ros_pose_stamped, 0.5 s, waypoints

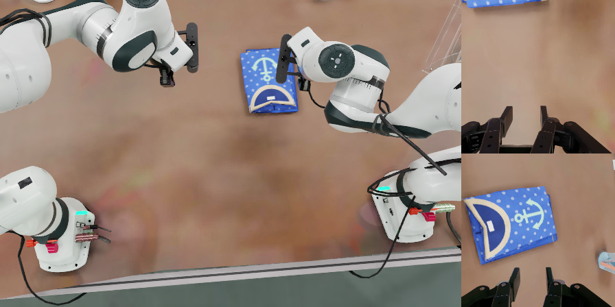R 371 -232 209, 47 -1 -88, 87 -19 46, 38. L 361 150 233, 1 -1 -100, -100 3 -1, 38. Camera -153 14 1202, 27 -2 -96, -8 -100 -1
right_pose: {position: {x: 0.3712, y: -0.2321, z: 0.2092}, orientation: {x: 0.750, y: 0.616, z: 0.182, w: 0.158}}
right_gripper: {position: 0.0381}
left_pose: {position: {x: 0.3610, y: 0.1498, z: 0.2333}, orientation: {x: -0.695, y: 0.719, z: -0.004, w: 0.000}}
left_gripper: {position: 0.0384}

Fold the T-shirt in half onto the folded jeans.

right_pose: {position: {x: 0.4073, y: -0.2291, z: 0.2318}, orientation: {x: 0.702, y: 0.712, z: -0.004, w: -0.001}}
right_gripper: {position: 0.0382}
left_gripper: {position: 0.0387}
